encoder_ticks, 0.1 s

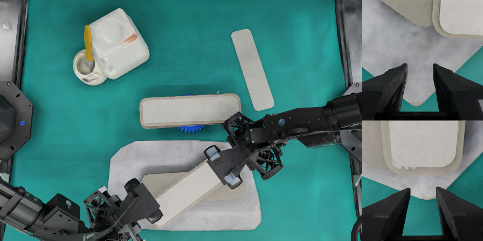R joints 9 7 36 8 38 -32, -73 -139 42, -10 12 -99, 80 60 -1, 25. L joints -39 20 16 18 54 -87, -214 129 46, 19 -16 -97, -78 -62 -5, 24. Camera -153 3 811, 20 0 -98, 1 -100 0
2152,2127,2454,2136,2485,1680,25,1602,2278,2232,2249,2666,1053,24

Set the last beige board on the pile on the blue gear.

2152,2127,2454,2136,2484,1680,24,1597,2310,2165,2205,2680,1088,24
